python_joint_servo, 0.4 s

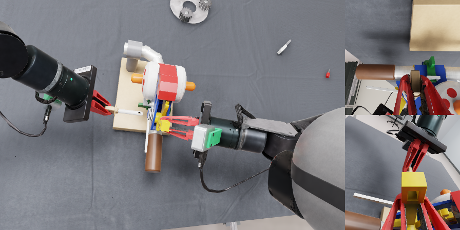R joints 6 148 -42 -88 -38 23, 301 75 206, 28 93 -23, 85 -13 51, 12. L joints -29 121 -60 -16 53 -132, 349 193 168, -10 -63 -77, 99 -15 -1, 9. Camera 153 198 700, 31 -25 -92, -10 -97 24
right.servo_j([0.110, 2.578, -0.738, -1.543, -0.660, 0.393])
right.gripper.move(0.012)
left.servo_j([-0.498, 2.118, -1.048, -0.279, 0.928, -2.300])
left.gripper.move(0.009)

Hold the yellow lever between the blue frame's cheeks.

right.servo_j([0.116, 2.576, -0.750, -1.537, -0.653, 0.396])
right.gripper.move(0.000)
left.servo_j([-0.492, 2.125, -1.038, -0.261, 0.914, -2.312])
left.gripper.move(0.000)
